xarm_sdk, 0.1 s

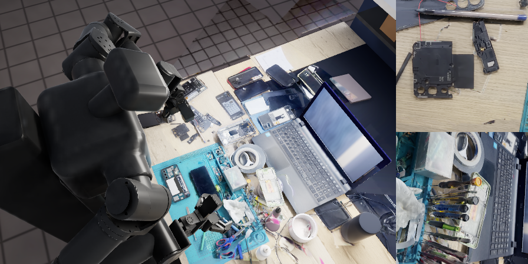R 250 -224 126, 79 14 -60, 17 -99 0, 107. L 262 251 61, 0 -1 -100, -99 -12 1, 90. Camera 33 -476 1231, 21 46 -87, 91 -41 0
right.set_servo_cartesian([250.4, -224.4, 126.5, -179.7, -53.3, 9.6])
right.set_gripper_position(850)
left.set_servo_cartesian([262.4, 250.8, 61.1, 179.7, -0.7, -83.4])
left.set_gripper_position(718)

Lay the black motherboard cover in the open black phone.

left.set_servo_cartesian([260.4, 257.1, 61.2, 180.0, 0.0, -83.1])
left.set_gripper_position(716)
